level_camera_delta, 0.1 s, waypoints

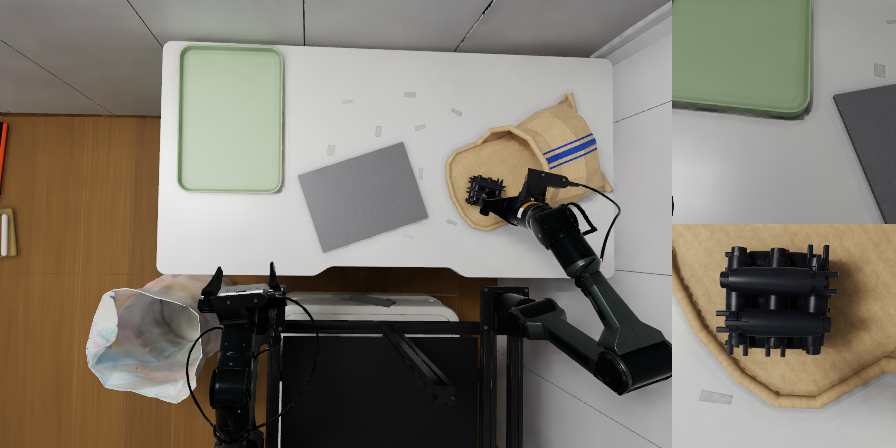R 449 973 82, 2 97 25, 98 3 -20, 100. L -124 855 -59, 0 60 80, 99 -13 9, 100. Camera 1116, 6 100 4, 100 -6 0

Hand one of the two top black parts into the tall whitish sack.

R497518511496502497500
